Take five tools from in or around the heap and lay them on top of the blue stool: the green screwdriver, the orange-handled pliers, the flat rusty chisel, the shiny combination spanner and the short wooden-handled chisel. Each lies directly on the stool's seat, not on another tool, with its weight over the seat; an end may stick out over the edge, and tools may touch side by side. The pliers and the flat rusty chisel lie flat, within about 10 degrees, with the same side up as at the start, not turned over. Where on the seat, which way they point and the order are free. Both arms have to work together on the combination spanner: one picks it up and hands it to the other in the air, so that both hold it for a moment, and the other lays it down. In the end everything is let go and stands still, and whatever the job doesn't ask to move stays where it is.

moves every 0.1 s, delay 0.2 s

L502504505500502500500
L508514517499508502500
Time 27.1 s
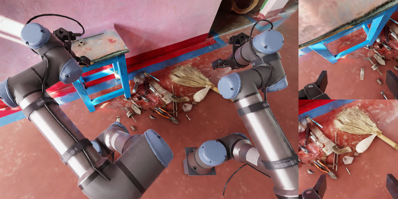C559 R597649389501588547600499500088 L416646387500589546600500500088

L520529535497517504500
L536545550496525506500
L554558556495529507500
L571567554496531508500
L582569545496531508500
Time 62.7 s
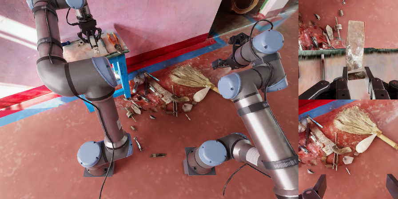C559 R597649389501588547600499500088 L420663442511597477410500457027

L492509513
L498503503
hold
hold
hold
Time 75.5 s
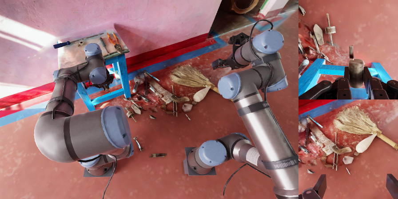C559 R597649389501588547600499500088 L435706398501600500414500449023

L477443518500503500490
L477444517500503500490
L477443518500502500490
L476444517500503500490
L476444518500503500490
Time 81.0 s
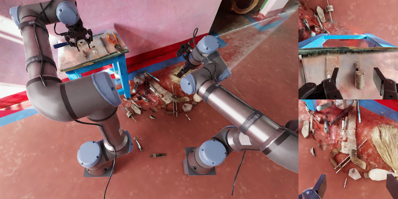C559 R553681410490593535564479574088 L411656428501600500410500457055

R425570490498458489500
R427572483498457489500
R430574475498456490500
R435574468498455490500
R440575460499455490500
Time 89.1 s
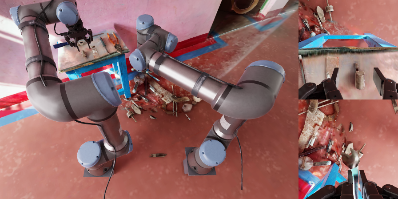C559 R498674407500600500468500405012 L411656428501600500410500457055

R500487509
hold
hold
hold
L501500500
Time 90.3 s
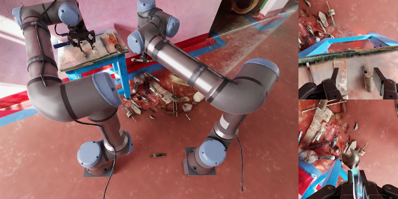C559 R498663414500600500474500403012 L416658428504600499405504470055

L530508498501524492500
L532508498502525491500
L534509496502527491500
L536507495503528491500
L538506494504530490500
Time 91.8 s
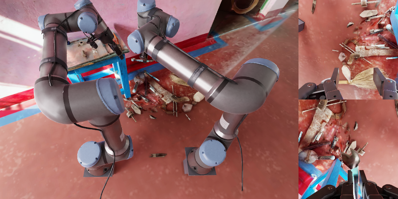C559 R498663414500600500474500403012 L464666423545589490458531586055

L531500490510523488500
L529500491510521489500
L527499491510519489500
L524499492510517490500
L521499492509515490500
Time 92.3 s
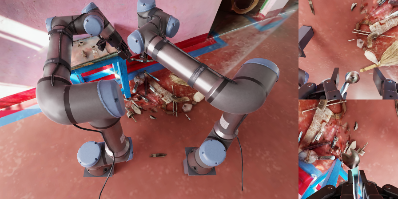C559 R498663414500600500474500403012 L479665419556581486498519598055

L519498493508513492500
L516498494506511493500
L513498495505509495500
L509499496504506496500
L506499498503504497500
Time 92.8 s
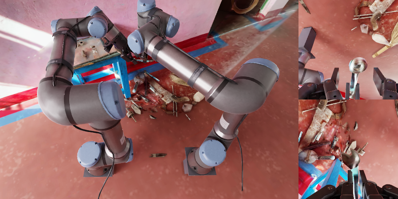C559 R498663414500600500474500403012 L488665417563576483522504598055

L502500499
hold
hold
hold
hold
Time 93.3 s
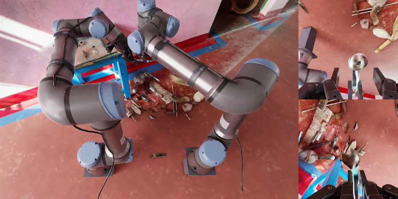C559 R498663414500600500474500403012 L490665416565574482526500596055

L500500500500499500460
L500500500500500500460
L500499500500500500460
L500499500500500500462
L500500500500500501476
L500500501500500500487
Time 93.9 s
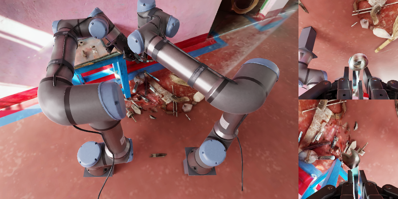C559 R498663414500600500474500403012 L490665416565574482526500596018

L500500501500500500488
L500500500500500500488
hold
hold
hold
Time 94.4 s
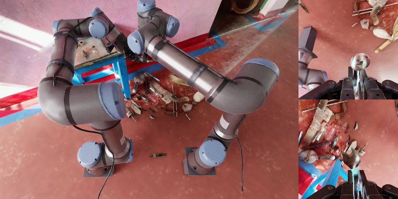C559 R498663414500600500474500403012 L490665416565574482526500597012

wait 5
R501500499500500500528
R501500499500500500528
R501500500500500499528
R500499500500500500516
hold
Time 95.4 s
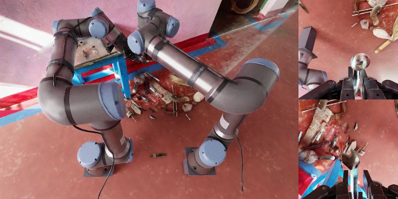C559 R498664414500600499474499403031 L490665416565574482526500597012

hold
hold
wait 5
R502486500
R504471500
R520459497
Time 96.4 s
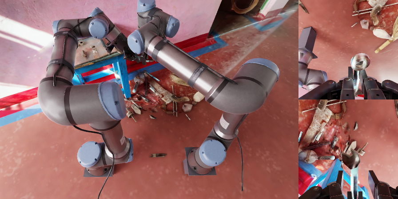C559 R498663414500600499474499403040 L490665416565574482526500597012

R536460495
R550461492
R552463492
R533478495
R513490498
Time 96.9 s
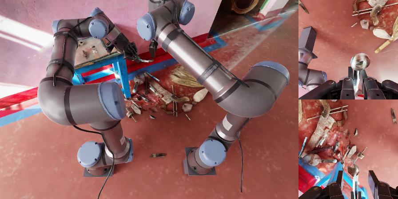C559 R512646412500600499474499403040 L490665416565574482526500597012

R499499501
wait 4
L494500504500498500490
L475501515500492500490
L447501528500483500490
L419502538500474501490
L397503541500468501490
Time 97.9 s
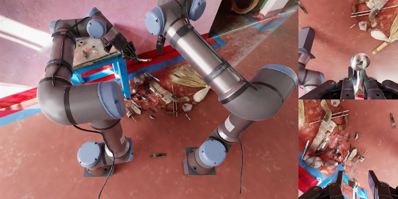C559 R518642411500600500474499403040 L484665419565574486520500598012

L378503537500464501490
L366503528500461500490
L361502516501460500490
L364502503501462499490
L375501492501465499490
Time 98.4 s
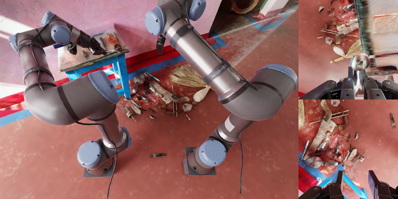C559 R518642411500600500474499403040 L432666433562575521467501594012

L392501485500470499490
L417500483500477500490
L448500487501486500490
L478500494501494500490
L495500499
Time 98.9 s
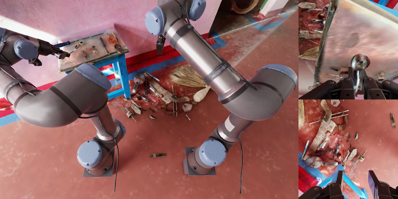C559 R518642411500600500474499403040 L383667427545575548427500568012

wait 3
L500506500
L500512500
L500517500
L499517500
L499513500
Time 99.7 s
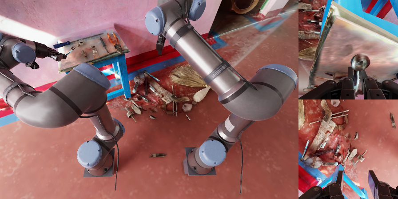C559 R518642411500600500474499403040 L379669426544574551425500566012

L500510500
L500505500500500500528
L500503500500500500528
L499501500500500500528
L499500500500500500518
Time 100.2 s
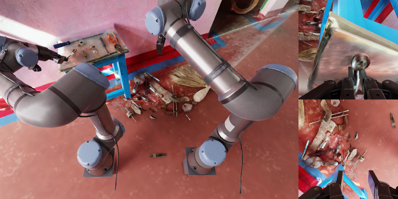C559 R518642411500600500474499403040 L379673426544574551425500566017

L499499500500500500506
L500498500
L500486500
L500475500
L509464489500500500505
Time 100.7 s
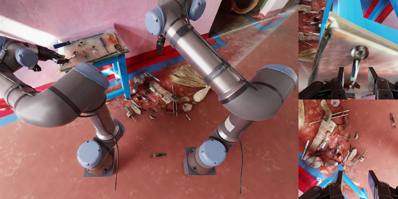C559 R518642411500600500474499403040 L379673426544574550425500566040

L518464477500500500505
L526464466500500500510
L528468464500500500505
L530470462500500500510
L529471462500499500505
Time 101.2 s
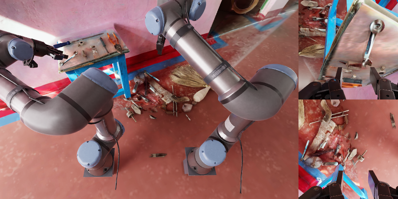C559 R518642411500600500474499403040 L386658418544574550425500566047

L518482476500499500505
L507493490
hold
hold
hold
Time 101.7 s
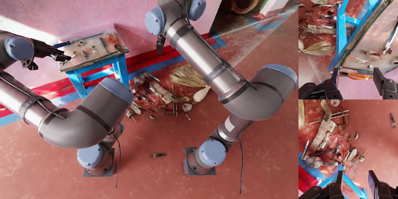C559 R518642411500600500474499403040 L395649407544574551424500565055

hold
hold
hold
hold
hold
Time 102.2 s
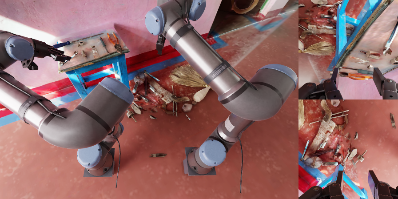C559 R518642411500600500474499403040 L395649407544574551424500565055

hold
hold
hold
hold
hold
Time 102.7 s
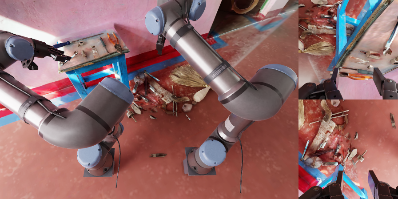C559 R518642411500600500474499403040 L395649407544574551424500565055

done
